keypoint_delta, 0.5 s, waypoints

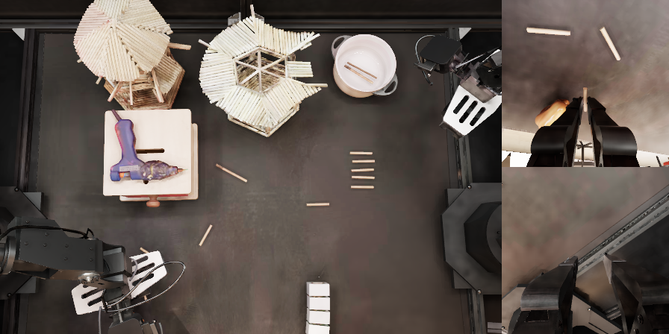R 365 764 220, 2 100 -2, 64 1 77, 25. L -187 824 -89, 13 94 -31, 91 0 41, 3. Camera 871, 1 99 16, 100 -1 0

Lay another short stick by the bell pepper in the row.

R500500500497500496503501503 L668486574528493508544493501
